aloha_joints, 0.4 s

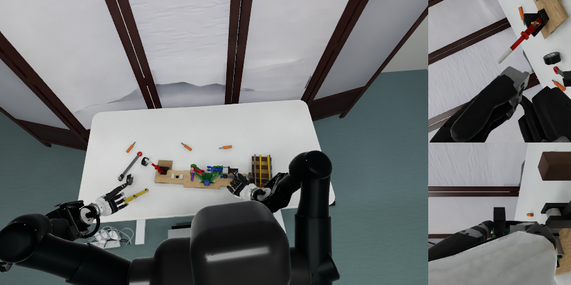R joints 107 -11 -56 117 127 23 26, 390 -90 126, 92 40 -2, -2 -1 -100, 12, tips -18 143 184, -14 175 188, -25 143 149, -46 148 144, -68 151 138. L joints -140 56 107 -117 -64 -8 -5, 342 343 170, 87 -48 -10, 11 40 -91, 21, tips 44 120 189, 45 182 194, 49 130 149, 69 135 140, 89 138 130. Camera -7 12 1143, 47 -3 -88, -7 -100 0
[-2.438, 0.984, 1.873, -2.044, -1.111, -0.136, -0.081, 0.22, 0.044, 0.120, 0.189, 0.045, 0.182, 0.194, 0.049, 0.130, 0.149, 0.069, 0.135, 0.140, 0.089, 0.138, 0.130, 1.864, -0.186, -0.975, 2.036, 2.208, 0.400, 0.459, 0.12, -0.018, 0.143, 0.184, -0.014, 0.175, 0.188, -0.025, 0.143, 0.149, -0.046, 0.148, 0.144, -0.068, 0.151, 0.138]

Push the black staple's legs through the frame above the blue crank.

[-2.438, 0.984, 1.873, -2.044, -1.111, -0.136, -0.081, 0.28, 0.044, 0.121, 0.189, 0.045, 0.181, 0.194, 0.049, 0.130, 0.149, 0.069, 0.135, 0.140, 0.089, 0.138, 0.130, 1.866, -0.173, -0.959, 2.025, 2.221, 0.392, 0.462, 0.00, -0.018, 0.143, 0.184, -0.014, 0.175, 0.188, -0.025, 0.143, 0.149, -0.046, 0.148, 0.144, -0.068, 0.151, 0.138]
